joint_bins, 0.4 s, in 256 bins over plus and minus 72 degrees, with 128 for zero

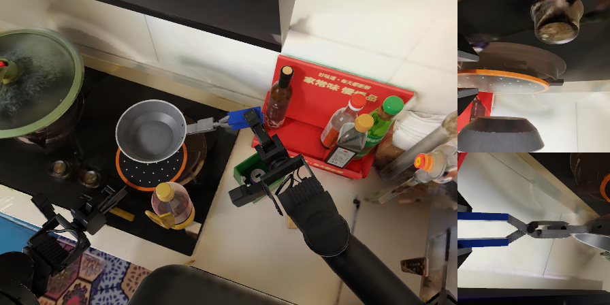R joints 150 -156 -113 -90 70 14 3, 506 90 203, 71 69 -13, -11 30 95, 36. L joints 44 29 12 -93 108 23 -25, 277 364 63, 92 -29 -26, 25 -7 97, 31. Camera 148 22 886, 36 13 -93, 34 -94 0

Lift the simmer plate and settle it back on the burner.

128 128 128 128 128 128 128 0 128 128 128 128 128 128 128 71
